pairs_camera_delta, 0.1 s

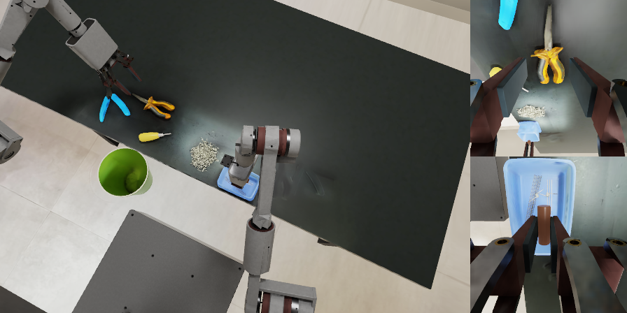R 20 57 773, 0 27 96, 42 -87 24, 12. L -300 -208 823, 32 44 84, 50 -83 24, 42. Camera 831, 0 -27 -96

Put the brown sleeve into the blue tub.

R: position x=+0 y=+3 z=+4 rotation rx=-0.1 ry=+0.0 rz=+0.1 grip=-12 | L: grip=+2
